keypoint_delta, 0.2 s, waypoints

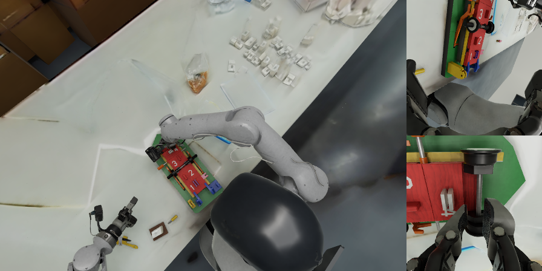R -184 1065 283, -25 97 -3, -64 -14 76, 19. L -282 943 -12, 39 59 71, 27 -81 52, 119. Camera 1186, 0 95 30, 100 0 0

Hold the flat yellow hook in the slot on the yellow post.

R502490502502500498497499505 L500500500501497502499504497
